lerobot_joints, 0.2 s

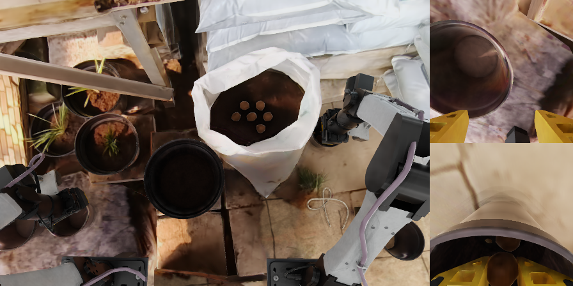R joints -16 137 84 -38 0 79, 386 -359 54, -3 1 -100, -100 8 3, 19. L joints 39 98 31 -24 0 8, 158 382 97, -2 0 -100, 51 -86 -1, 52. Camera 166 -21 881, 22 1 -97, 1 -100 -1
{"right_j1.pos": -15.9, "right_j2.pos": 137.2, "right_j3.pos": 83.6, "right_j4.pos": -38.1, "right_j5.pos": 0.3, "right_j6.pos": 78.9, "right_grip.pos": 20, "left_j1.pos": 38.8, "left_j2.pos": 97.8, "left_j3.pos": 31.1, "left_j4.pos": -24.1, "left_j5.pos": -0.3, "left_j6.pos": 8.2, "left_grip.pos": 55}

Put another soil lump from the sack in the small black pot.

{"right_j1.pos": -16.1, "right_j2.pos": 137.4, "right_j3.pos": 84.7, "right_j4.pos": -38.9, "right_j5.pos": 0.3, "right_j6.pos": 79.3, "right_grip.pos": 8, "left_j1.pos": 38.9, "left_j2.pos": 97.0, "left_j3.pos": 30.1, "left_j4.pos": -24.1, "left_j5.pos": 0.1, "left_j6.pos": 8.1, "left_grip.pos": 56}
